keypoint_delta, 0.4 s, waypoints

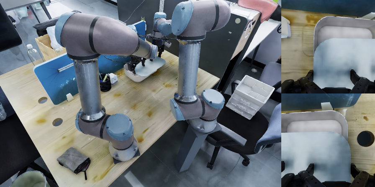R 105 762 1048, -5 98 -17, 72 16 68, 88. L -15 763 929, 17 98 5, 70 -15 70, 88. Camera 862, 0 74 68, 100 1 0

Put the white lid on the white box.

R480508516503501503497499497 L480506518501500499499500501
